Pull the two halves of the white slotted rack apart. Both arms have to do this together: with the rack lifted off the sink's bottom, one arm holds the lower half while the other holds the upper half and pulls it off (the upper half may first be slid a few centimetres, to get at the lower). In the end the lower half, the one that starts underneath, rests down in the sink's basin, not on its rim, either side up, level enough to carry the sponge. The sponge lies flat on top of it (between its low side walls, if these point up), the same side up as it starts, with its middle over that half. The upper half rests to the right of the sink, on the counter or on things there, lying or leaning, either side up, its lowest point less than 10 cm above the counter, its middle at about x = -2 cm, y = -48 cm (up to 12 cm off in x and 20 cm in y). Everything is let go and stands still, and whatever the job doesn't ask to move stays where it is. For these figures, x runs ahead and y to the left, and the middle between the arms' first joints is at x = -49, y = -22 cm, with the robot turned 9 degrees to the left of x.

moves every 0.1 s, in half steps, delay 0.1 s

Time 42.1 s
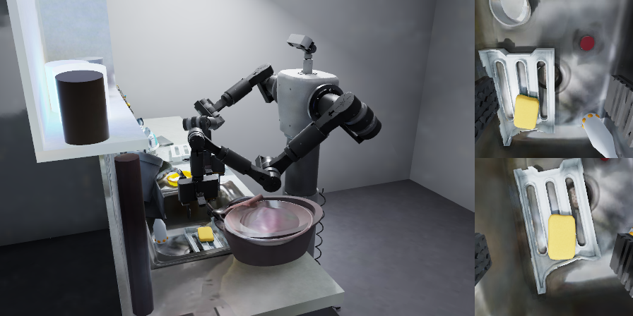C519 R469681651507591459401500483079e470633765 L462683600499600500407499464070e531655626

hold
hold
hold
hold
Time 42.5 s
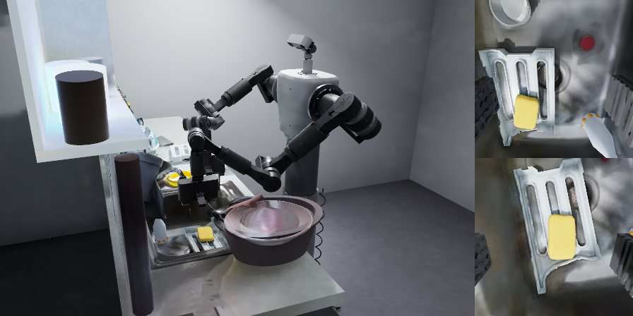C519 R469681651507591459401500483079e470633765 L462683600499600500407499464070e531655626

done
